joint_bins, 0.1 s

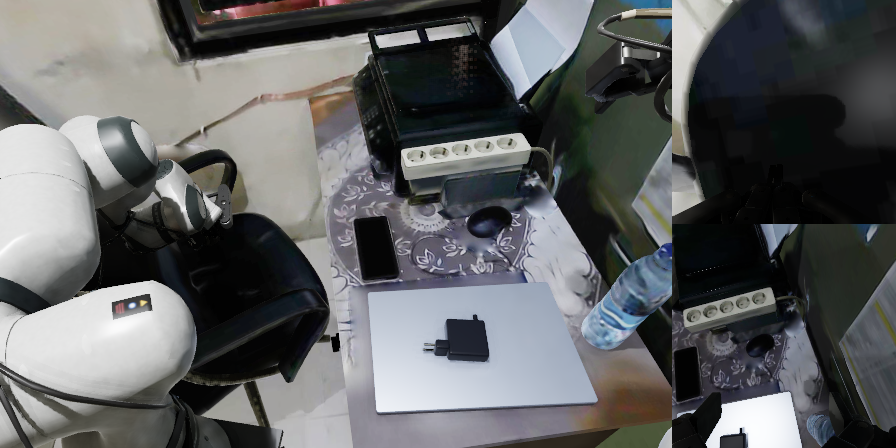R joints 8 -64 5 -162 -1 127 13, 351 -236 407, 50 1 -87, -1 -100 -2, 89. L joints 32 81 -9 -79 5 171 98, 630 566 -247, 23 -3 -97, -92 -32 -21, 0. Camera -101 -4 712, 64 18 -75, 17 -98 -9

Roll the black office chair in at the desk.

128 128 128 128 128 128 128 255 127 128 127 128 128 128 127 0
